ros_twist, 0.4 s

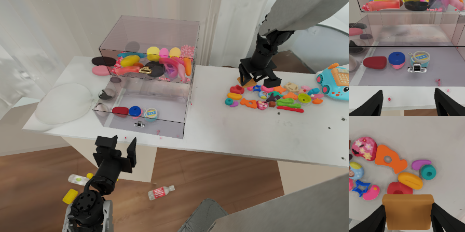R 331 -537 127, 3 -4 -100, 51 86 -2, 52. L 473 -56 102, 57 -79 -25, -81 -58 0, 61. Base. Head -45 55. Camera 186 4 597, 41 -39 -82, -70 -71 0

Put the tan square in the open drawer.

right_twist: {linear: {x: 0.045, y: 0.140, z: 0.020}, angular: {x: 0.02, y: -0.02, z: 0.51}}
right_gripper: {position: 0.045}
left_twist: {linear: {x: 0.000, y: 0.000, z: 0.000}, angular: {x: 0.00, y: 0.00, z: 0.00}}
left_gripper: {position: 0.063}
cmd_vel: {linear: {x: 0.000, y: 0.000}, angular: {z: 0.000}}
head: {pan: 0.00, tilt: 0.00}
